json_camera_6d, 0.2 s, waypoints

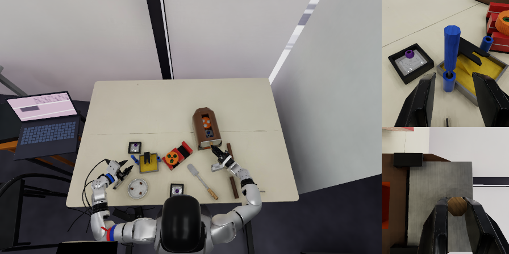R 110 105 1012, -71 -64 30, 0 -42 -91, 16. L -312 186 985, 56 -46 69, 79 54 -28, 37. Camera 1069, 0 -43 -90
{"right": {"position": [0.110, 0.105, 1.012], "rotation": [-0.704, 0.645, -0.298, 0.000, -0.420, -0.908], "gripper": 0.016}, "left": {"position": [-0.312, 0.186, 0.985], "rotation": [0.246, -0.703, -0.667, 0.790, 0.544, -0.282], "gripper": 0.037}}

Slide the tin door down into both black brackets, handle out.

{"right": {"position": [0.110, 0.110, 1.020], "rotation": [-0.703, 0.645, -0.301, -0.006, -0.428, -0.904], "gripper": 0.000}, "left": {"position": [-0.312, 0.187, 0.985], "rotation": [0.247, -0.703, -0.667, 0.790, 0.545, -0.282], "gripper": 0.036}}
